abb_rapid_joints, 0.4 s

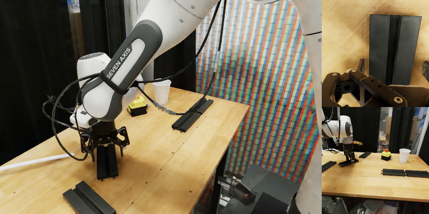R joints 3 26 11 -119 -8 142 -126, 569 138 10, -3 0 -100, -57 -82 2, 88. Camera 66 455 508, 57 -67 -47, -76 -65 0
MoveAbsJ [2.7,25.7,10.9,-118.5,-7.7,141.9,-125.6], vmax, fine, tool0;
g_MoveTo 88.2;

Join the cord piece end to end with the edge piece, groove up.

MoveAbsJ [2.7,25.7,10.8,-118.7,-7.9,143.8,-125.5], vmax, fine, tool0;
g_MoveTo 45.2;
